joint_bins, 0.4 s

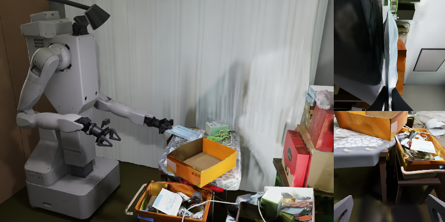R joints 32 -3 -3 126 -3 -25 0, 441 -253 108, 93 -2 -36, -2 -100 2, 89. L joints -6 13 -2 -83 97 24 14, 612 215 20, 91 -42 -2, 1 -1 100, 6. Torso joints -485. Base. Camera 1271 -1640 875, -33 88 -34, 94 35 0

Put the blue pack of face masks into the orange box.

128 128 128 128 128 128 128 252 127 127 131 117 131 128 130 1 128 128 128 128
